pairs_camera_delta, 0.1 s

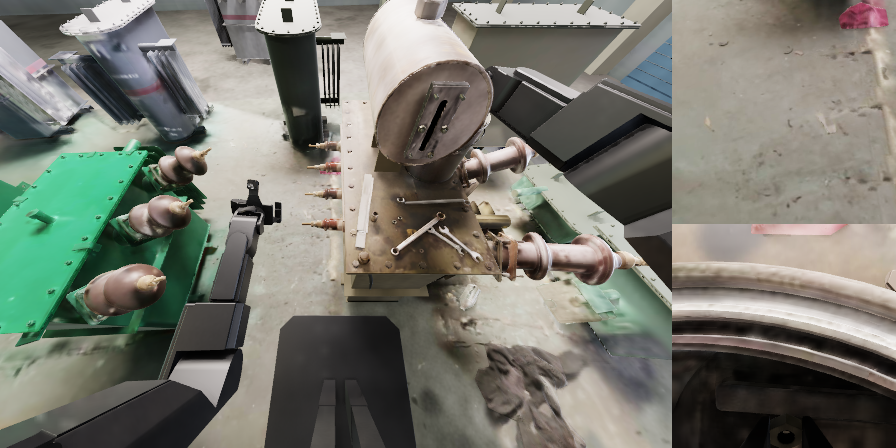R 349 -314 602, -12 6 99, 99 0 12, 12. L -253 -67 643, -12 -44 89, 99 6 16, 99. Base. Camera 497, 1 -51 -86

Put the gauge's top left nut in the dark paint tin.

R: position x=-2 y=+11 z=+15 rotation rx=-0.1 ry=+0.1 rz=+0.1 grip=-12 | base forward=+0 left=+0 turn_left=+0.0
